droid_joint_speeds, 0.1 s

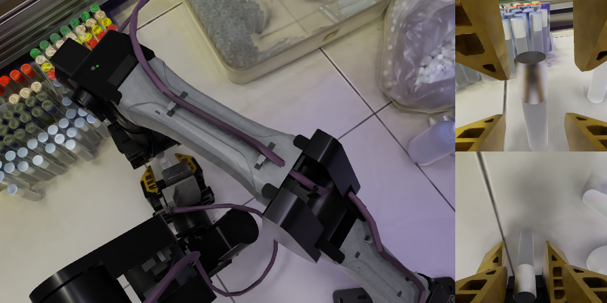R joints 50 141 135 -89 -2 27, 288 101 77, -8 -5 -100, 39 -92 1, 42. L joints -60 117 22 53 -78 -38, 269 103 28, 93 35 -14, 34 -94 -5, 45. Camera 104 15 701, 26 -3 -97, -11 -99 0

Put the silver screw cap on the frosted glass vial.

[-0.02, -0.63, -0.34, 0.19, 0.21, -0.01, 0.55, -0.13, -0.18, -0.02, -0.46, -0.05, -0.29, 0.48]
